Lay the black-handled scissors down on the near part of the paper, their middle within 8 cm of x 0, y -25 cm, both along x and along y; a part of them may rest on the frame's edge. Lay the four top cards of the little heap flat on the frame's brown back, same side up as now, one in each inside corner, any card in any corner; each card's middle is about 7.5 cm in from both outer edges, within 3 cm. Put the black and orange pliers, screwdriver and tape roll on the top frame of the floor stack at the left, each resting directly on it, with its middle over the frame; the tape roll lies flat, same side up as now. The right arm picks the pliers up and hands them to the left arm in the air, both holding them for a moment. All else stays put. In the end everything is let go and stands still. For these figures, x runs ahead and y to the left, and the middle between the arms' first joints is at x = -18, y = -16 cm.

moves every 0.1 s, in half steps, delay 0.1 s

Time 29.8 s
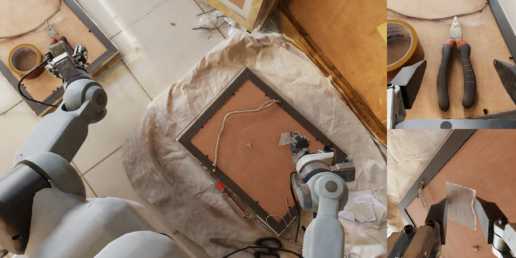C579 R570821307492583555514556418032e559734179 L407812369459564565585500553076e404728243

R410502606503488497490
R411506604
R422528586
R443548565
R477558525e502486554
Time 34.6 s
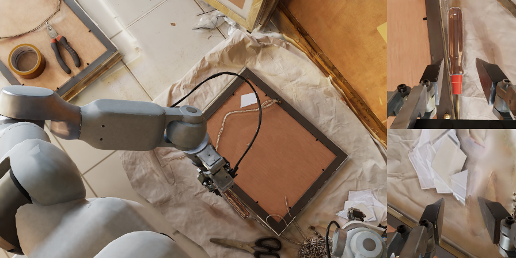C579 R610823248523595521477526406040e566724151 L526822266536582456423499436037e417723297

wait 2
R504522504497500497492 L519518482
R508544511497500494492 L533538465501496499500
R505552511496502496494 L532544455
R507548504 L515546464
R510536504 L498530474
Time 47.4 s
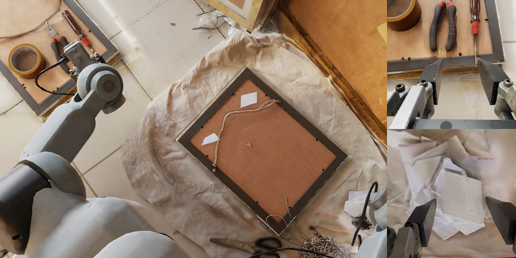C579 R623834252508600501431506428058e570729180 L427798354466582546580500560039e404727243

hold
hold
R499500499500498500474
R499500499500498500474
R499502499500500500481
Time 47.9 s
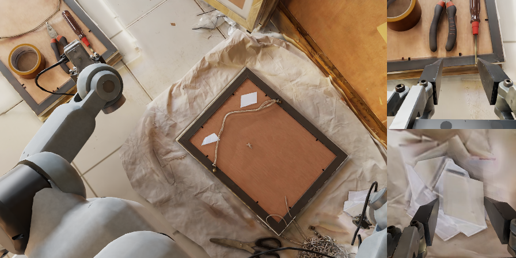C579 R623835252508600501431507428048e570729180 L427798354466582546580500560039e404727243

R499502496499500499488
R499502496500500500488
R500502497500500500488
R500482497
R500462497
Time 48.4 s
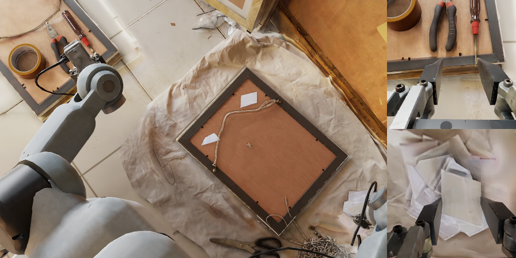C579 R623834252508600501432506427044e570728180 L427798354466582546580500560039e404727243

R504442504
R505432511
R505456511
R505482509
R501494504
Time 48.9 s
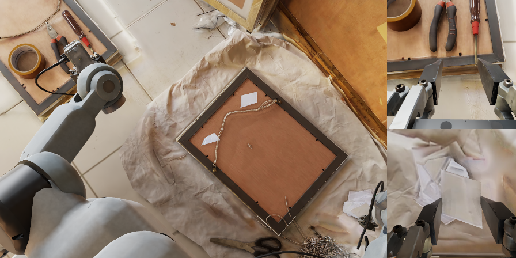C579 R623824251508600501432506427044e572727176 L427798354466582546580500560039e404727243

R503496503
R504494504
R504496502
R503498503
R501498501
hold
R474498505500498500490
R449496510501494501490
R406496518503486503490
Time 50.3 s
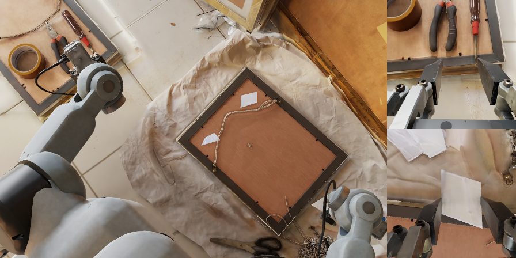C579 R593822257507600506444509418044e562731168 L427798354466582546580500560039e404727243

R362502527504484504490e472510494
R368508527504490502490e469514502
R401534518500494500490
R429554513
R472552499
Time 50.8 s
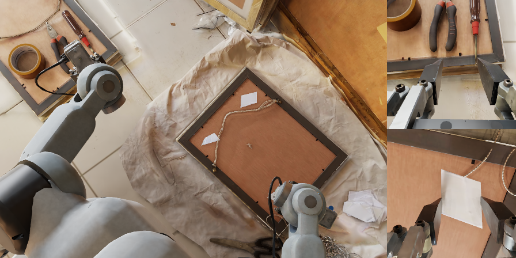C579 R565825264505599510452511413044e555734167 L427798354466582546580500560039e404727243

R486540491
R496522496
R493508498
R494502500
R494502500
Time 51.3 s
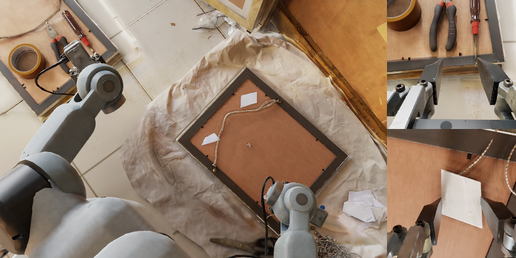C579 R563831263506599509452510413044e552736169 L427798354466582546580500560039e404727243

R494502500
R494502500
R494502500
R497502500
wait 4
R500500500500500500518
R500500500500500500518
R500500500500500500514
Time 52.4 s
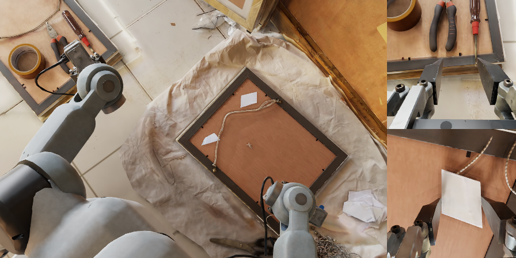C579 R562832263505599509452510413052e552736169 L427798354466582546580500560039e404727243

hold
hold
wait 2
R501468499
R503436497
R555426494
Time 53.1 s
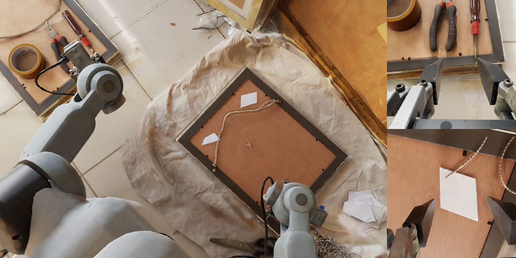C579 R562828262504600508452509413060e553735168 L427798354466582546580500560039e404727243

R603434490501502499500
R646464482499506496500
R647492483497506497500
R650512475494508497500
R653514472494508497500
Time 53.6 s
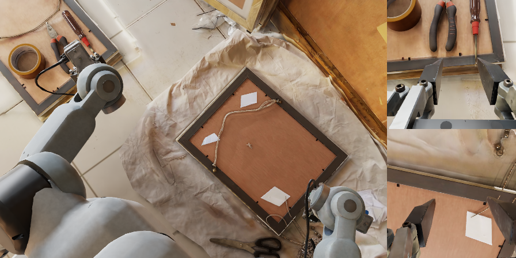C579 R587819259505600507451508413060e564730167 L427798354466582546580500560039e404727243

R651514472494508497500
R651514472496508498500
R624510476496506498500e546474525
R601506478
R553504488
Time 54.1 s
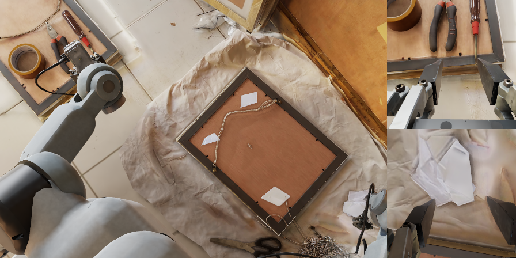C579 R620823254506600504448506415060e575725173 L427798354466582546580500560039e404727243

R520502492
R503500497
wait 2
R504522499
R503544500501500501500
R500552497
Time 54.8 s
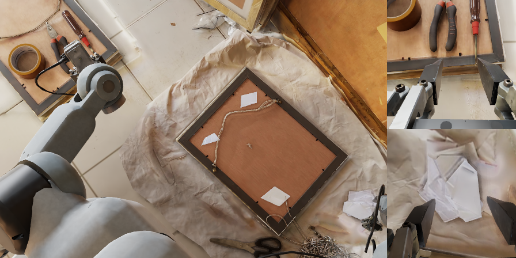C579 R625826253506600504447506415060e577724175 L427798354466582546580500560039e404727243

R502546496
R503536497
R501528499
R503514500
R503504500
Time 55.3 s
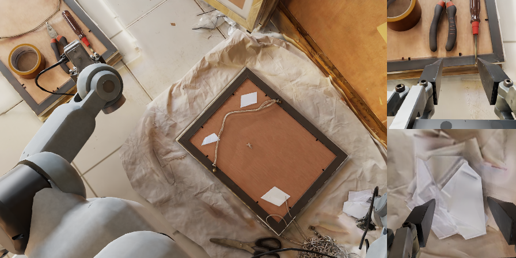C579 R625835253505600503447506415060e575725180 L427798354466582546580500560039e404727243

hold
hold
R501500501500500500475
R500500500500500500475
R500500500500500500482
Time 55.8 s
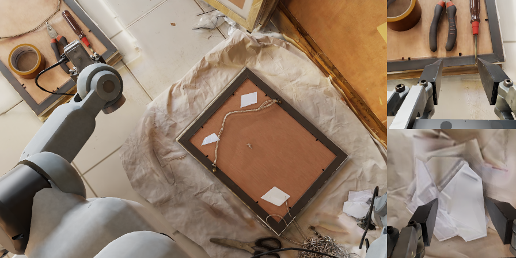C579 R625835253505600503447506415052e575725180 L427798354466582546580500560039e404727243

R500500500500500500487
R500500500500500500487
R500500500500500500487
R500480500
R500460500
R503442503
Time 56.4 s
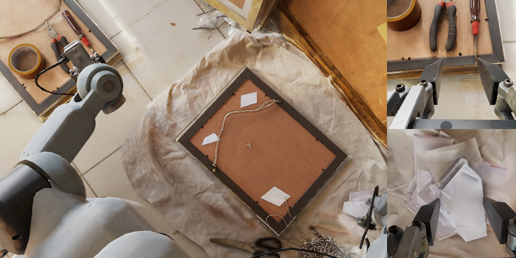C579 R625833253505600503447505415049e576725179 L427798354466582546580500560039e404727243

R503436503
R503460503
R503486503
hold
hold
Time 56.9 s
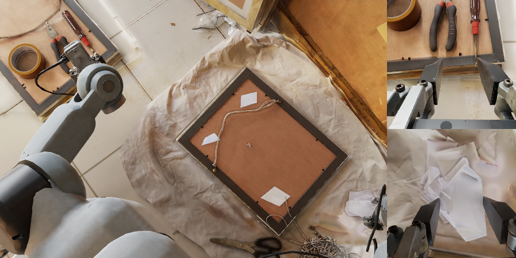C579 R625824253506600503448506415049e577724176 L427798354466582546580500560039e404727243

hold
R481498518501496501490
R464496540501492501490
R436492575503478500490
R420488596504470499490
R413488603506464500490
R412488601506462500490
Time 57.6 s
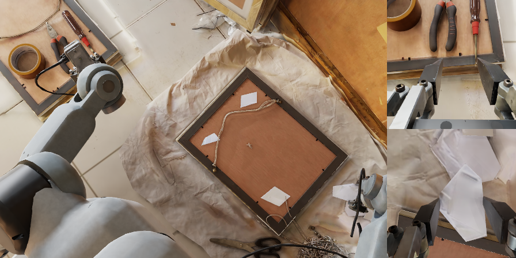C579 R612823267505600506461507408049e575725182 L427798354466582546580500560039e404727243

R414494601504470499490
R414500601504478499490
R433530575503488500490
R459554547
R484554512
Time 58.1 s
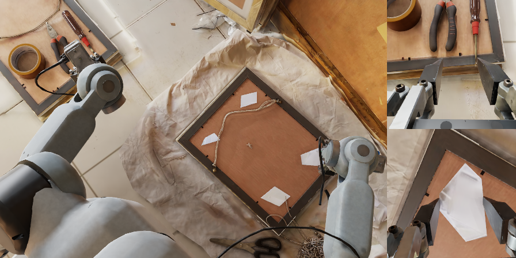C579 R593825291503599512480512403049e570728196 L427798354466582546580500560039e404727243

R496540498
R504520496
R501508499e507494507
hold
R504498502
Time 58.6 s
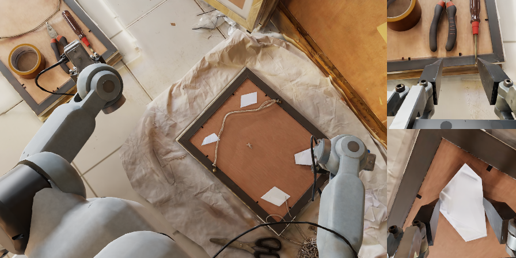C579 R591832292503599511480511403049e568728200 L427798354466582546580500560039e404727243

R506500497
hold
hold
hold
hold
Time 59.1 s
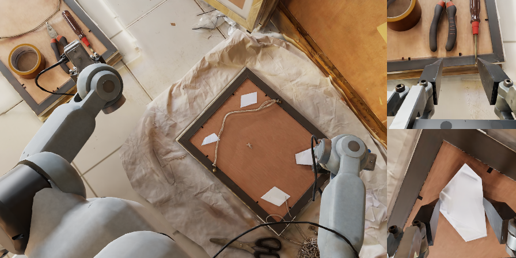C579 R591832292503599510480511403049e569728200 L427798354466582546580500560039e404727243

hold
R500500500500500500516
R500500500500500500516
R500500500500500500513
hold
hold
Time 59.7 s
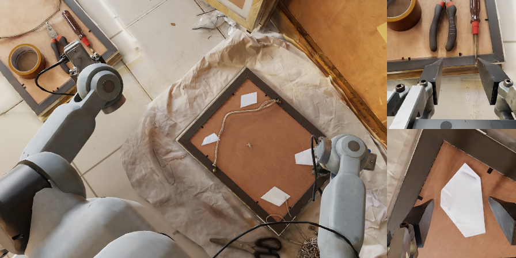C579 R591832292503599510480511403063e569727200 L427798354466582546580500560039e404727243

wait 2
R500474497
R500446494
R511422471
R518410444
R529418417
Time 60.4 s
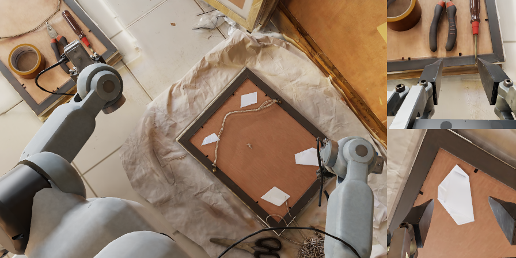C579 R593821286503600509480510402064e572726193 L427798354466582546580500560039e404727243

R526426411
R520446425e534470414
R515458444e533468436
R505478476
R499492493
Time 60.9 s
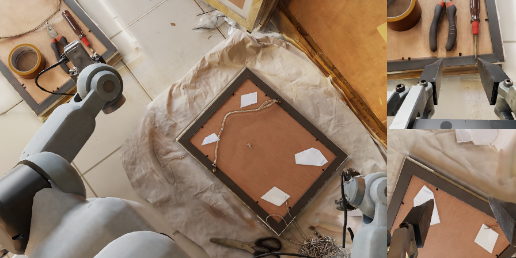C579 R600807267504599510480511403064e580721172 L427798354466582546580500560039e404727243

R493500501
R496500501
hold
hold
hold
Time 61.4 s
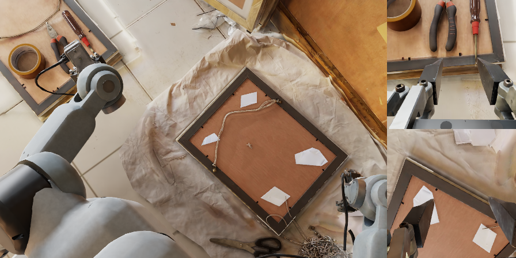C579 R600807267504599510480511403064e580720171 L427798354466582546580500560039e404727243

hold
hold
hold
hold
hold
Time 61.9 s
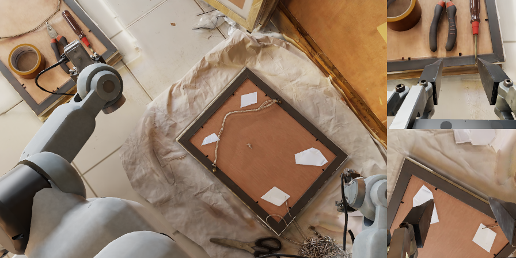C579 R599807267503599510480511403064e580720171 L427798354466582546580500560039e404727243

hold
hold
hold
hold
hold
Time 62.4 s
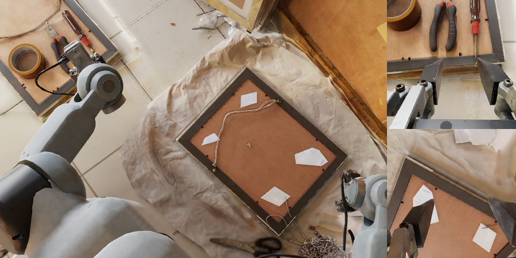C579 R599807267503599510480511403064e580720171 L427798354466582546580500560039e404727243

done
